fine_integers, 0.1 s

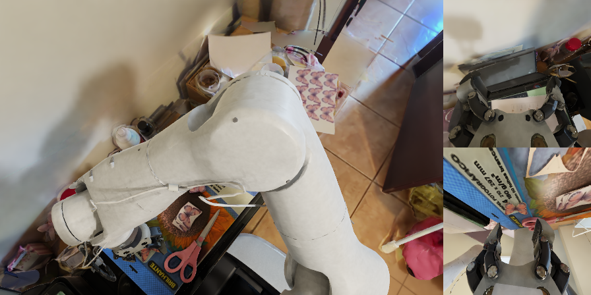R 284 -43 243, -28 12 -95, -40 -92 0, 66. L 453 342 314, 78 -21 -59, -27 -96 -1, 120. Camera 170 -177 946, 19 -23 -95, -77 -64 0
28356,-4323,24283,-29792,6151,4720,6592,45342,34191,31419,26801,-3793,13605,12020

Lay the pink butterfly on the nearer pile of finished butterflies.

28486,-4333,23837,-29809,6179,4713,6561,45342,34191,31419,26801,-3793,13605,12020
